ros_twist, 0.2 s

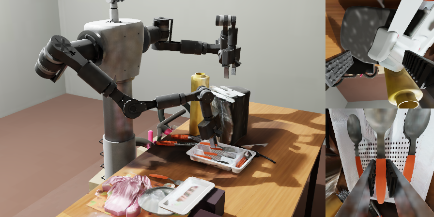R 536 89 79, 18 17 -97, -1 -98 -17, 15. L 459 398 352, -1 -2 -100, -1 -100 2, 80. Camera 1299 -1473 894, -53 78 -34, 83 56 0

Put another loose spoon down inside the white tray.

right_twist: {linear: {x: -0.001, y: 0.004, z: -0.002}, angular: {x: 0.00, y: 0.00, z: 0.00}}
right_gripper: {position: 0.000}
left_twist: {linear: {x: 0.000, y: 0.000, z: 0.000}, angular: {x: 0.00, y: 0.00, z: 0.00}}
left_gripper: {position: 0.080}
